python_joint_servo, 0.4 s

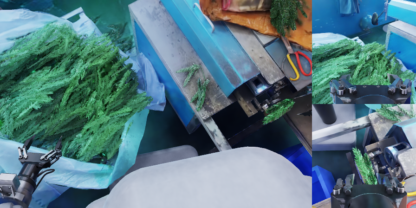R joints -35 -29 -33 100 28 26 -54, 232 -512 163, 7 31 -95, 100 -2 7, 53. L joints 120 -70 -69 -136 -27 30 29, 299 324 142, 78 -22 -58, -27 -96 0, 88. Camera 113 -4 1009, 25 -5 -97, -20 -98 0
right.servo_j([-0.609, -0.498, -0.576, 1.748, 0.497, 0.452, -0.945])
right.gripper.move(0.053)
left.servo_j([2.093, -1.219, -1.207, -2.378, -0.475, 0.519, 0.512])
left.gripper.move(0.088)

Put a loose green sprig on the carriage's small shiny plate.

right.servo_j([-0.601, -0.525, -0.567, 1.754, 0.519, 0.466, -0.967])
right.gripper.move(0.054)
